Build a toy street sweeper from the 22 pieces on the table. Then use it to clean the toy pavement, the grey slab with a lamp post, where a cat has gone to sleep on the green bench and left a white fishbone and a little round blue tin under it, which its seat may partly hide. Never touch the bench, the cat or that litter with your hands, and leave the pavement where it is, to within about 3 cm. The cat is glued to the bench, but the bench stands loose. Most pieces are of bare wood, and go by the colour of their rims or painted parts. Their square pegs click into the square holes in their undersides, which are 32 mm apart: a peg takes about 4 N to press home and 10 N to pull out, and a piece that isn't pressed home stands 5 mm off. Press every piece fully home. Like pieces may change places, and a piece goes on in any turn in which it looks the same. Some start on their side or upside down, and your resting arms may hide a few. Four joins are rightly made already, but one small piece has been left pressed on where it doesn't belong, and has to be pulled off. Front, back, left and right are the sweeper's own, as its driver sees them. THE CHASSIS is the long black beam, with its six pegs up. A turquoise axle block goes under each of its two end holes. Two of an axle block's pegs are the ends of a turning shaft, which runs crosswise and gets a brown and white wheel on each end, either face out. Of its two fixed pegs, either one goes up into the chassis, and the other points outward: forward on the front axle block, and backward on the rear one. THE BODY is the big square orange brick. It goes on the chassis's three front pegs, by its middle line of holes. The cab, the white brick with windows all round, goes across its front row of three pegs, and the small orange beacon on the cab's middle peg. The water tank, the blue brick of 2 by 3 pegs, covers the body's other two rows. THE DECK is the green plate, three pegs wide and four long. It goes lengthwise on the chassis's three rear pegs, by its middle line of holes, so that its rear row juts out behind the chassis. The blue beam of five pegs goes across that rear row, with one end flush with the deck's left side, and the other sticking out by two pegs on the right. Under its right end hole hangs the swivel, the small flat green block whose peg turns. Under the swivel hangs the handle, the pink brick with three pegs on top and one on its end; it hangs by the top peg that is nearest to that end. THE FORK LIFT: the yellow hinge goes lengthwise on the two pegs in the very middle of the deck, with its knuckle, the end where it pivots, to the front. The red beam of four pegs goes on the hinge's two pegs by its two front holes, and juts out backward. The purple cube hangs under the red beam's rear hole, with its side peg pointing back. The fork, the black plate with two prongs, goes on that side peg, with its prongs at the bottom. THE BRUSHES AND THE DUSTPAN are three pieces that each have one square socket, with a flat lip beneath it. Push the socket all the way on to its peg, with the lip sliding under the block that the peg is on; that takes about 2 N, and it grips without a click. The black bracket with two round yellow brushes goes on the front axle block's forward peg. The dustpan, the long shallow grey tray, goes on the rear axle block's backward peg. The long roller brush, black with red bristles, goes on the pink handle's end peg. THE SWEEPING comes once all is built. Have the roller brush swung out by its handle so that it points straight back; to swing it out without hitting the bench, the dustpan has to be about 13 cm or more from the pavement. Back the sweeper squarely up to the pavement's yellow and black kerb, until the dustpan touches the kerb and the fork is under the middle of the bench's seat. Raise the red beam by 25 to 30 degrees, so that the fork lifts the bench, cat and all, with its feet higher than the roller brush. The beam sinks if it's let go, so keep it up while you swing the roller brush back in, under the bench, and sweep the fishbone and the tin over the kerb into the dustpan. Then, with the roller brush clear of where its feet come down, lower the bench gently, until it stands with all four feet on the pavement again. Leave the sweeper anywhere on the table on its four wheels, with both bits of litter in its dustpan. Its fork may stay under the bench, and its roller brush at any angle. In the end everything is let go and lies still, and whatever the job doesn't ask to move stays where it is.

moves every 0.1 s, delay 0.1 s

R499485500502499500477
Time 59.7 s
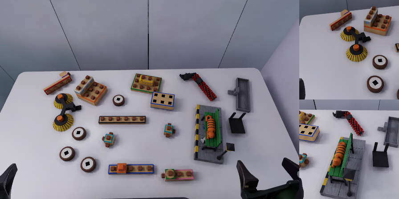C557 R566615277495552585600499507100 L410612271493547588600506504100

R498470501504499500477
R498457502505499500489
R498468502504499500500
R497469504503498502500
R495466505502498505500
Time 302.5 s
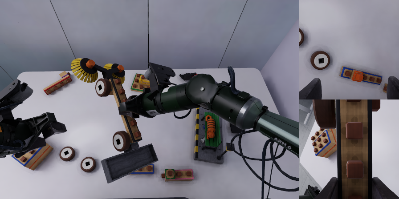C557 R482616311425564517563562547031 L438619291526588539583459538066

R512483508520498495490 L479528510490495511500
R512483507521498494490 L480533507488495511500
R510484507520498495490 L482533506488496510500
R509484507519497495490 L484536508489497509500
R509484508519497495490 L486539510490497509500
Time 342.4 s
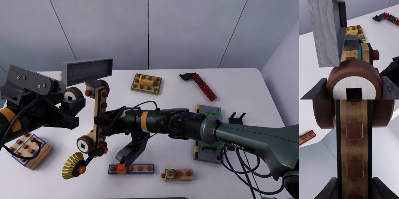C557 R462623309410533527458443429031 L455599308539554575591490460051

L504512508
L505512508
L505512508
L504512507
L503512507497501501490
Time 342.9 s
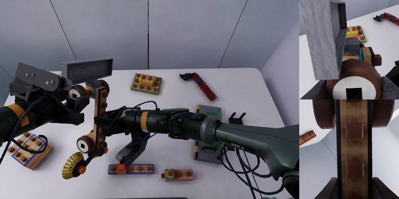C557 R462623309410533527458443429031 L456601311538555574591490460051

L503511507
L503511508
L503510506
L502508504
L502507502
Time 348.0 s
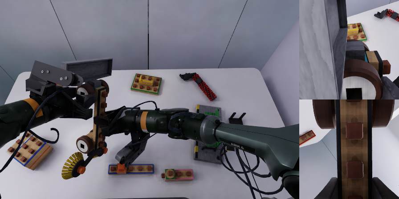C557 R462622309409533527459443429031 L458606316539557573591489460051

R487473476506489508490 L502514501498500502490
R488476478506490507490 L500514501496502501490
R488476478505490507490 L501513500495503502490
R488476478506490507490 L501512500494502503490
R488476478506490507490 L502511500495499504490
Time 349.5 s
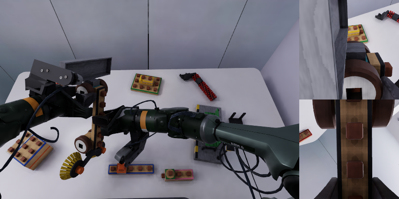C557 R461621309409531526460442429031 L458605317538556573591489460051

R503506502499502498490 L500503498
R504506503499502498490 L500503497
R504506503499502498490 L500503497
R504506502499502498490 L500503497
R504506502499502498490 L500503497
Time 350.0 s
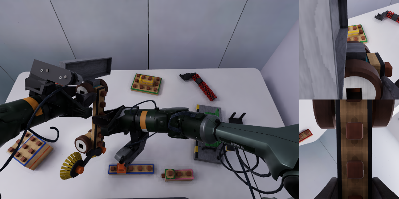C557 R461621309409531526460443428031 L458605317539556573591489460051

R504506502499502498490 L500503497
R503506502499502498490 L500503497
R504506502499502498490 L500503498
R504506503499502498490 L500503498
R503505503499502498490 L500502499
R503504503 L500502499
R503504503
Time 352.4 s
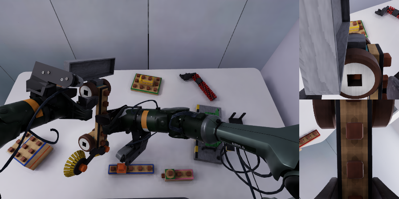C557 R463623311411534528456443430031 L458607316538558572591489460066

R497498495 L501497501
R497498496 L496490493
R497498496 L491484485
R498497511496506501490 L477485481500497501500
R499497526492513502490 L467488482499494502500
R500497526493513501490 L474493488499495502500
R502498527492513501490 L471501491498493504500
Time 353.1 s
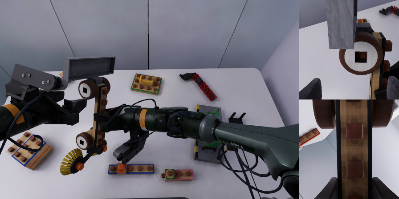C557 R462622313411534531454441434031 L450603311534559573593490464066

R503500527492513501490 L467507492497492504500
R503501529491515501490 L459511492496490505500
R503501524493512501490 L468510493497493505500
R504501523492512501490 L471512489496493504500
R504501524492512501490 L469513486496491504500
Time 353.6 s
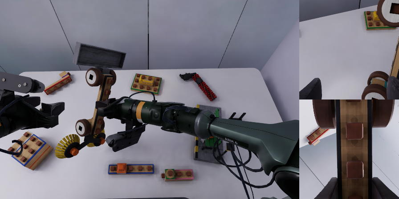C557 R462622321416536541446435447031 L436605308522563575597494477066

R504501527491514501490 L463516484495489504500
R504500522493512501490 L472512487496492503500
R505502519492512501490 L473513484495493503500
R506505517491512502490 L473515480495492503500
R507506518489513502490 L469518476494489504500
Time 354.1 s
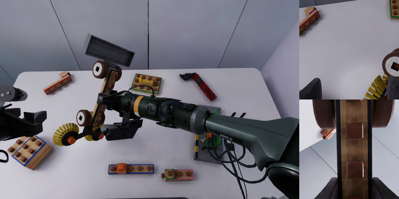C557 R464623329423540550440429464031 L422610301507568573600498492066

R505505515492510502490 L478514481495492503500
R506505517490512502490 L488508489497496501500
R507507520487515503490 L495503495
R509508524485519503490 L499502497
R510510525483520503490 L501502498
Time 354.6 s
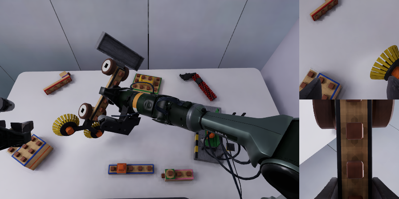C557 R466626334430545556437424483031 L416612296500570572600500500066

R510510525483521503490 L502502498
R510510524483520504490 L502502498
R511510523484520504490 L501501499
R511510523484520504490
R511510524484521503490
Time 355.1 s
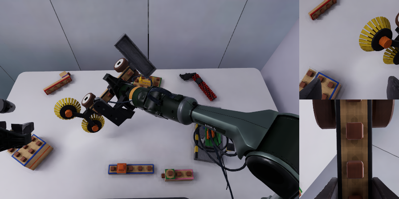C557 R469631342443555561440421516031 L416613296501570571600500499066

R512510525484521503490
R512512520483520504490
R512514514482520504490
R511517509481519504490
R510518506481519503490
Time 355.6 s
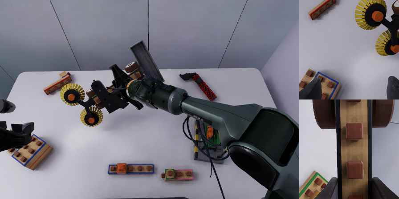C557 R473636348457567560452426548031 L416613296501570571600500499066

R509518504481518503490
R509518502481518503490
R508518499481518504490
R507518498481518503490
R506518495481517503490
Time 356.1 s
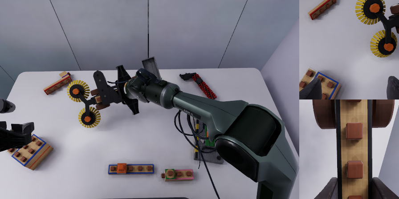C557 R475644347467580550470441575031 L416613296501570571600499499066

R505518493480517503490
R504518491480517502490
R503518489479517502490
R503518487479516501490
R502518485478515501490
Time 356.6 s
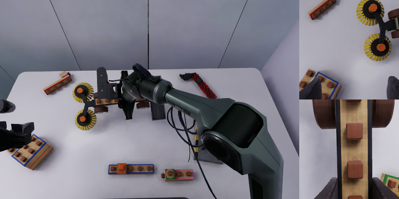C557 R475652343472590534490462592031 L416613296501570571600499499066

R501518483478515501490
R500517481478514501490
R500516481479513500490
R500514482481511500490
R502511487485508499490
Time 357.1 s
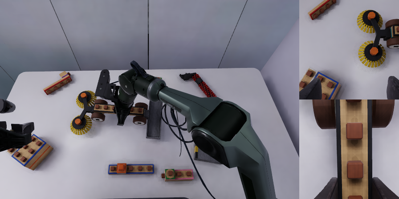C557 R472659335474596513509489599031 L416613296501570571600499499066

R504511492490505498490
R505511496494503498490
R505510498496502498490
R505510499497502498490
R505511499497502498490
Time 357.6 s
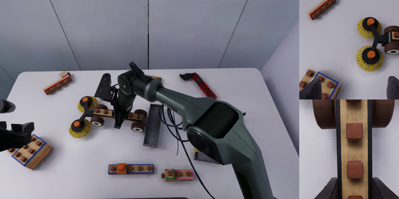C557 R472663331475597505514498599031 L416613296501570571600499499066

R505511499497502499490
R505511498497502499490
R506509499498501498490
R506506499
R506504499
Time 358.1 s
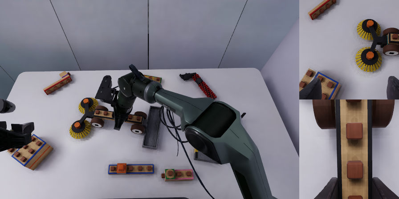C557 R471666331475597505516499599031 L416613296501570571600499499066

R507504499
R507504499
R507504500
R506503500
R505502500
R504502499
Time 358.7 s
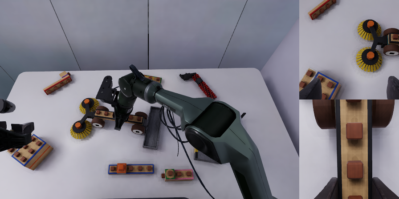C557 R472666331475597504516500599031 L416613296501570571600499499066

R503501498
hold
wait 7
R500501501
R500503501501500502490
R500505501
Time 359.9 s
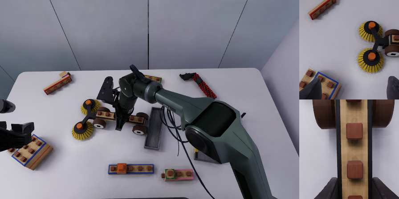C557 R473667331476597503516501599031 L416613296501570571600499499066

R499506502
R497501503
R498500502
R498500502
R498500502
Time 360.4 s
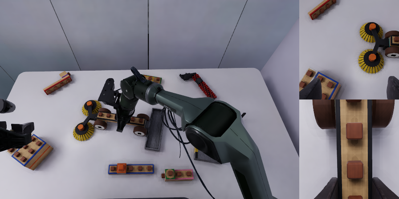C557 R474669331476597504516500599031 L416613296501570571600499499066

R498500502
R498500502
R499500502
R499500502
hold
hold
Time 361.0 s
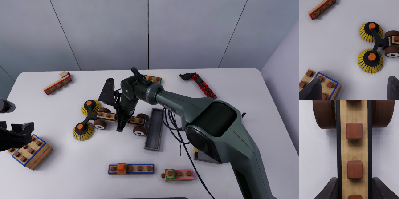C557 R473669331475597504516500599031 L416613296501570571600499499066

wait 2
R499500501500500500515
R499500501500500500515
R499500501500500500513
R501501498
R502502496
R502503496
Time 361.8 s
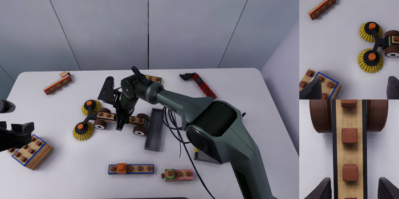C557 R473668332474596505517499599045 L416613296501570571600499499066

R502502497
R505492496
R508481495
R514470499500502500500
R520464503500505500500
R527466506501508500500
R533471508501511500500
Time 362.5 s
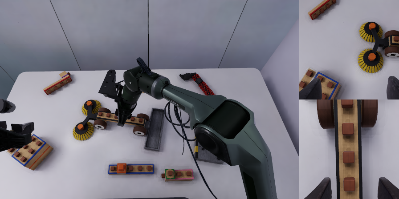C557 R476657332473596506518499598045 L416613296501570571600499499066

R535474509501512500500
R537476509501513500500
R538476508502513501500
R538477507502513501500
R538477506502513501500
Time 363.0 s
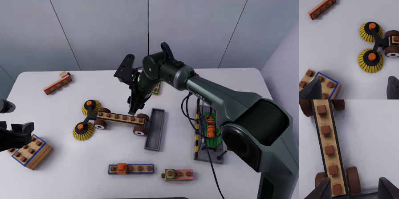C557 R489645336471595513534498594045 L416613296501570571600499499066

R538477506503513501500
R538477505503513501500
R539478503503513501500
R540478501503514501500
R540479500503514501500
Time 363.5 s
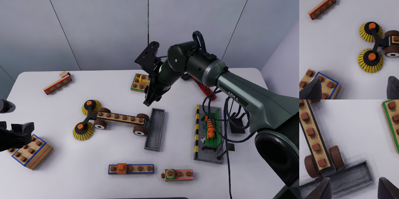C557 R504634338471594521550496586045 L416613296501570571600499499066

R540480498504514502500
R541481496504514502500
R541482495504514502500
R540482494504515502500
R541483492504515502500
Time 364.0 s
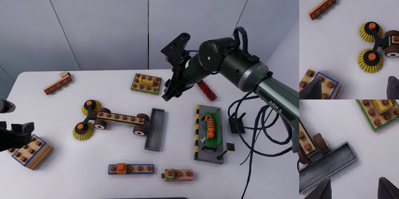C557 R519624336472591530566495575045 L416613296501570571600499499066

R540484491504515502500
R541486489504516502500 L495504502496502504494
R540487487504516502500 L491508505493504507494
R539488486504516502500 L488511507491506510500
R539489484505516502500 L487515507490508509500
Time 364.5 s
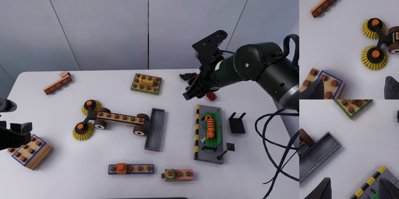C557 R535616331476589540580495559045 L414614297499573569600504497060

R539490482505516502500 L486519507489508509500
R536492483505515502500 L487519506489508508500
R536494481505516502500 L486522504488509507500
R536495479505517502500 L484524503487510506500
R532497480505515502500 L485523502489509505500
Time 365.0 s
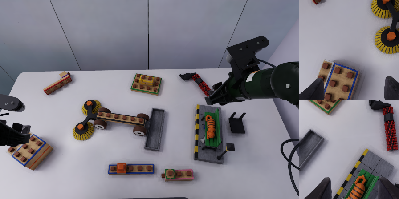C557 R550611323482585550591496541045 L408622299496582557598515485060

R532499478505516502500 L485526501488510503500
R532500476506517502500 L483530500487511502500
R528501479505515502500 L485529499488510501500
R527502479505515502500 L485532496488511499500
R525504478505515502500 L485535494489510498500
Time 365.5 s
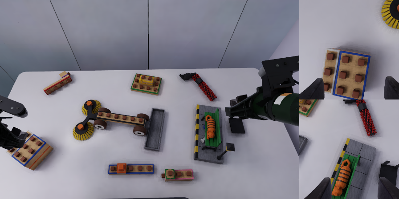C557 R562610313490580559598498520045 L400632300499590543594516469060

R524505479505514502500 L487535493489511497500
R520505482504513501500 L490532493491509497500
R516505487504510500500 L492526494494507497500
R512505490503509501500 L494522495495505497500
R511504492503507500500 L496519496496504497500
